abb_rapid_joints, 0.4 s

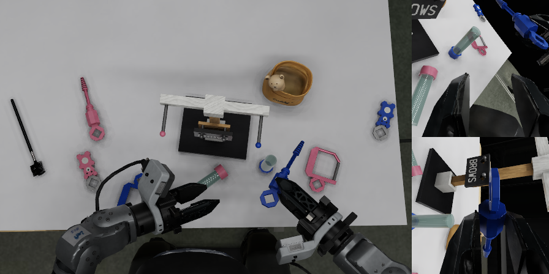R joints 27 -60 12 -27 -45 -20 -16, 189 -120 160, 70 67 -23, 30 2 95, 22. L joints 4 27 -4 -40 -55 62 -17, 177 -2 136, 33 -88 -34, -60 -47 65, 38. Camera 109 0 1028, 18 0 -98, -1 -100 0
T_ROB_R: MoveAbsJ [26.8,-60.1,12.4,-27.2,-44.8,-20.1,-16.2], vmax, fine, tool0;
T_ROB_R: g_MoveTo 21.6;
T_ROB_L: MoveAbsJ [4.3,27.1,-3.8,-40.5,-55.3,62.5,-17.4], vmax, fine, tool0;
T_ROB_L: g_MoveTo 38.1;

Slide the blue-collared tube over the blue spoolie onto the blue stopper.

T_ROB_R: MoveAbsJ [20.8,-58.4,18.9,-5.9,-20.2,-39.0,-20.1], vmax, fine, tool0;
T_ROB_R: g_MoveTo 0.0;
T_ROB_L: MoveAbsJ [-5.7,24.7,-37.5,-32.5,-21.3,42.2,-6.3], vmax, fine, tool0;
T_ROB_L: g_MoveTo 38.4;
